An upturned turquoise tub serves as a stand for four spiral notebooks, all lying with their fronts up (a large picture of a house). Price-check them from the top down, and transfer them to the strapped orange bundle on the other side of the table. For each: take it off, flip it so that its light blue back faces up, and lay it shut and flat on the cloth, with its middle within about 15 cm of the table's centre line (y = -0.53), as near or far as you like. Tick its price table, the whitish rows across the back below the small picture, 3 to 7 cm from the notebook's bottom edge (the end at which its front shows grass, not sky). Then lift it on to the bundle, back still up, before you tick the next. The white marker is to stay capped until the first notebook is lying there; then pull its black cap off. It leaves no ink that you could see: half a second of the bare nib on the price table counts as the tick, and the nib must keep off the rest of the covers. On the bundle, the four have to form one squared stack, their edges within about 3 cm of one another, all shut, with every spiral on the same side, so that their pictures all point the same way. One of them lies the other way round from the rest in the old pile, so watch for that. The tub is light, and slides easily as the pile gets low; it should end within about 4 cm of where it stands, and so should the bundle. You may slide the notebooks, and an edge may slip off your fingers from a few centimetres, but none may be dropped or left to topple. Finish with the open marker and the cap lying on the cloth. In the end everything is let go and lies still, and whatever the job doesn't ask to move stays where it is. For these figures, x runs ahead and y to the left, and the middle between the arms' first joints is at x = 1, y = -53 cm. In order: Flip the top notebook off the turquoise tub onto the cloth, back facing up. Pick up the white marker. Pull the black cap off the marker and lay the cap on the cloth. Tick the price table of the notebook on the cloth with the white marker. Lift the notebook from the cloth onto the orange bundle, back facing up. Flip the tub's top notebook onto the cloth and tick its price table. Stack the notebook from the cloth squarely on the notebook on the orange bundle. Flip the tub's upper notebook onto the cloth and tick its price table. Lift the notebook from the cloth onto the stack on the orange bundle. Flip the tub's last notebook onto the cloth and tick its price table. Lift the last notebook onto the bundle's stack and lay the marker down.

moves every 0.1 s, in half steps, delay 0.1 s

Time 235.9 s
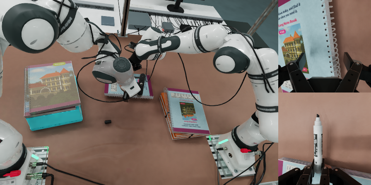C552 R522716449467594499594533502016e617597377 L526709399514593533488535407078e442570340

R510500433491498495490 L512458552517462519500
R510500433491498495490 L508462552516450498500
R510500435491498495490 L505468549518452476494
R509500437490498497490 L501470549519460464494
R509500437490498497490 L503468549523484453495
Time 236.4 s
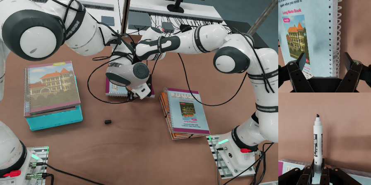C552 R522716449467594498594533502016e617596377 L527707399502591541508540409073e446569336

R508500434490498497490 L500462557524502445500
R508500434490498497490 L498458556525518455500
R507500436490498497490 L498456554527524466500
R508500434490498497490 L504456553534530489500
R509500437491498495490 L517454551542534506500
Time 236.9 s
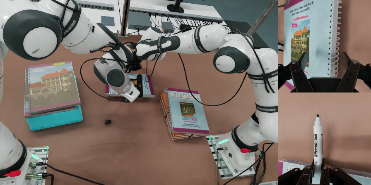C552 R522716449467594498594533502016e617596377 L525706399529583548506548413073e445568334

R509500437491498495490 L529454553541526520500
R509500437491498495490 L531454553542516529500
R509500437491498495490 L522456554539496538500
R509500439491498495490 L514456557536476544500
R509500439490498497490 L504454557533464535494
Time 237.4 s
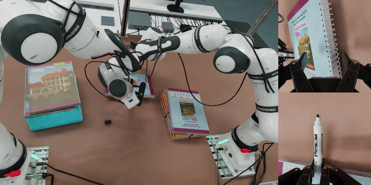C552 R522716449467594498594533502016e617596377 L528705398518579559488561422073e448567330

R509500439490498497490 L500454557533458523494
R509500437490498497490 L498458554533456499494
R509500437490498497490 L496462556532456478500
R509500437491498495490 L498470554532468462500
R509500437491498495490 L500476553532484458500
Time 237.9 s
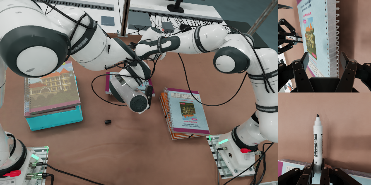C552 R522716449467594499594533502016e617596377 L527702398500570572502571430067e453567325

R509500437491498495490 L501478551534510459500
R509500437490498497490 L501474551536526461500
R509500437490498497490 L501470549538530477495
R509500437490498497490 L501466545540530492500
R509498437491498495490 L508462542545524511500
